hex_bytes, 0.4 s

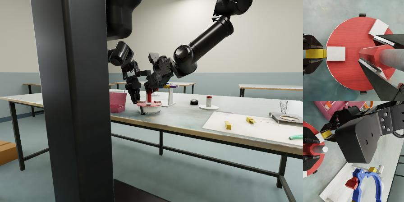R -11 92 829, -33 56 76, 92 -1 40, 20. L -91 163 883, 17 98 -11, -54 0 -84, 16. Camera 212, 0 18 98, 100 0 0

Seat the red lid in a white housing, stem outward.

8007F180080D8057FDFFF7F980E803800800800FFF
